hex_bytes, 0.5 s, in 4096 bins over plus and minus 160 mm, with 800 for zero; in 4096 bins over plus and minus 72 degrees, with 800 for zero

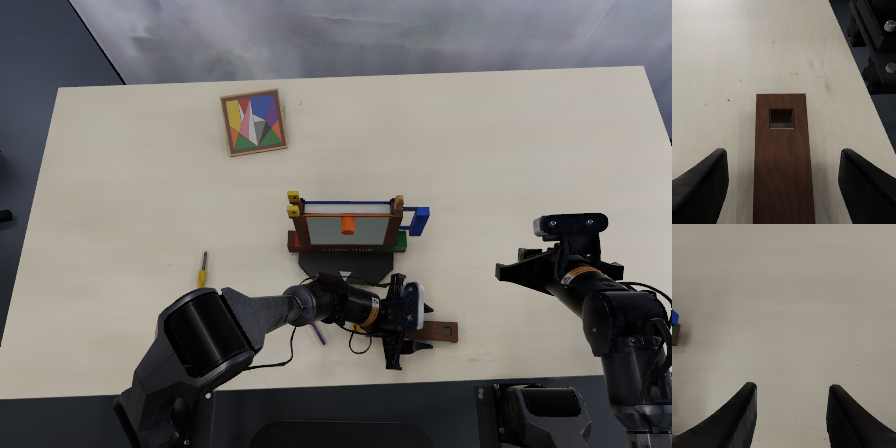R 296 672 217, 0 82 57, 100 -1 1, 36. L 153 856 140, 80 59 -8, -10 0 -100, 57. Camera 907, -1 93 37, 100 1 0

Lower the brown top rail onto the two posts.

800800800800800800A3080F80F9108008008006AF
